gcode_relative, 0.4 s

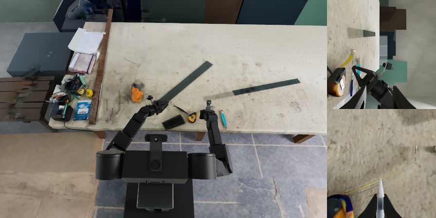R 496 -323 45, 65 12 -75, 3 -99 -13, 6. L 493 -48 164, 46 -88 -6, -2 -8 100, 29. Camera -190 -35 1278, 50 1 -87, 2 -100 0

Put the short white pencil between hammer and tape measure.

T1 G91 G1 X-2.2 Y-8.1 Z-25.5 A-5.1 B0.0 C0.7 S0.9
T2 G91 G1 X0.0 Y0.0 Z0.0 A0.0 B0.0 C0.0 S29.9
